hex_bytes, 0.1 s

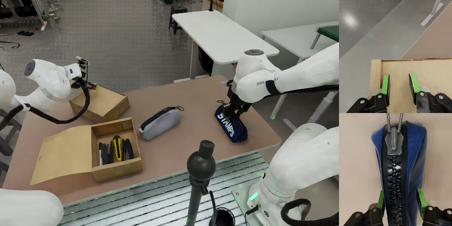R 306 676 670, 0 100 1, 96 0 27, 49. L -412 631 864, 34 71 62, 88 0 -48, 31. Camera 741, 0 69 72, 100 0 0

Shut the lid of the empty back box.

800800800800800800CE5800800800800800800962
